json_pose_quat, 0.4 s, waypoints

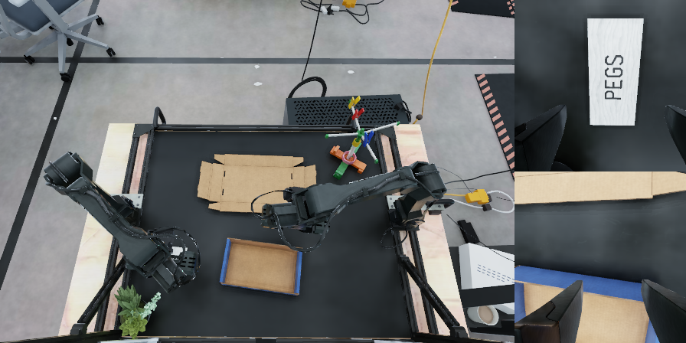R -53 -66 135, 9 22 -97, -6 -97 -23, 41. L -162 286 79, 1 1 -100, -9 -100 -1, 70. Camera -294 19 1025, 42 0 -91, 1 -100 0
{"right": {"position": [-0.053, -0.066, 0.135], "rotation": [0.114, -0.992, 0.035, -0.042], "gripper": 0.041}, "left": {"position": [-0.162, 0.286, 0.079], "rotation": [0.007, -0.999, 0.043, -0.005], "gripper": 0.070}}

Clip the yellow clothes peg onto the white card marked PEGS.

{"right": {"position": [0.085, -0.076, 0.182], "rotation": [0.112, -0.990, 0.000, -0.086], "gripper": 0.042}}
